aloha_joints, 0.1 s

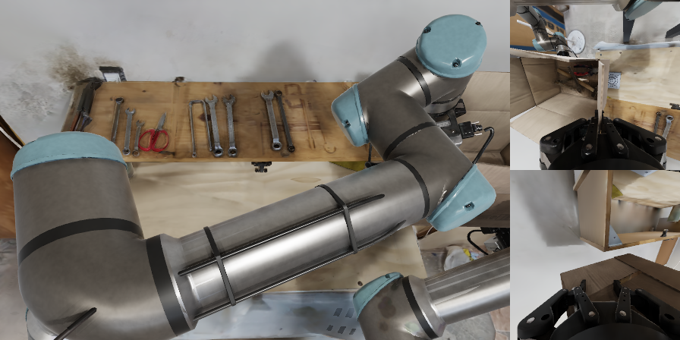R joints 12 -38 95 -2 -27 -232, 447 -614 297, 82 44 37, -48 88 0, 62. L joints 21 -66 65 -116 -79 -69, 451 -345 531, 33 -34 -88, 1 94 -35, 4. Camera -7 12 1068, 55 -3 -83, -2 -100 3
[0.372, -1.157, 1.143, -2.017, -1.387, -1.198, 0.04, 0.208, -0.655, 1.661, -0.038, -0.471, -4.049, 0.71]

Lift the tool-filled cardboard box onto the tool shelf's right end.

[0.519, -1.079, 1.050, -2.104, -1.494, -1.091, 0.00, 0.393, -0.546, 1.422, 0.317, -0.414, -4.298, 0.71]
